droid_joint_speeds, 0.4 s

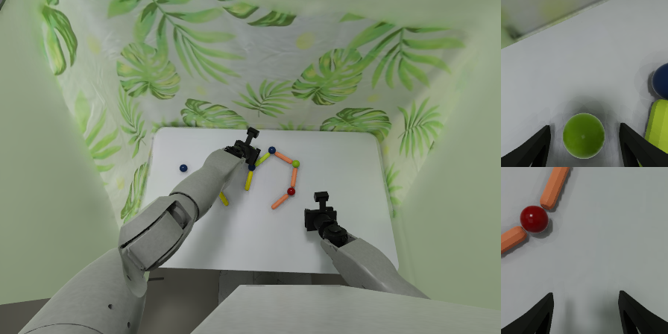R joints 16 -28 34 91 -39 -20 -27, 370 -164 65, 60 6 -79, 10 -100 0, 54. L joints 28 13 -56 -39 35 15 5, 643 72 23, 52 -31 -79, -50 -87 1, 58. Torso joints -50. Base. Head 0 66. Camera 159 63 984, 39 1 -92, 0 -100 -1

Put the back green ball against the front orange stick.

[0.00, 0.00, 0.00, 0.00, 0.00, 0.00, 0.00, 0.39, 0.03, -0.05, -0.01, 0.12, -0.01, -0.05, 0.03, 0.72, 0.000, 0.000, 0.000, 0.000, 0.00, 0.00]
